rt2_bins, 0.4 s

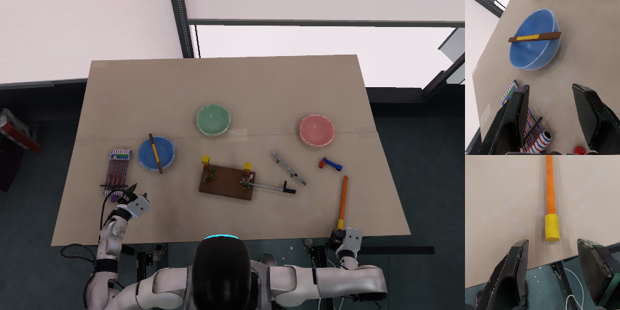R 153 -374 42, 76 -19 -62, -25 -97 -1, 45. L 291 295 93, 84 -26 -48, -54 -54 -65, 41. Camera -1 -8 1077, 39 -1 -92, -1 -100 0

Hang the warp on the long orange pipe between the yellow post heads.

0 128 128 128 128 129 128 114 120 156 116 86 141 165 124
